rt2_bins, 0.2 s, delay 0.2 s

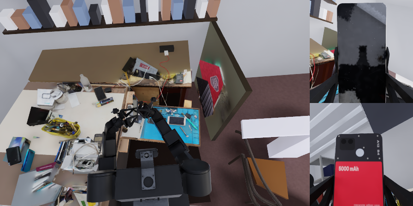R 452 63 350, -7 72 69, 86 39 -33, 76. L 432 80 316, 45 -88 15, -86 -39 33, 75. Camera -116 -31 1218, 56 -3 -83, -8 -100 -2

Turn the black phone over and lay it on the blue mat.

0 128 128 128 128 129 128 96 128 128 128 128 128 128 97
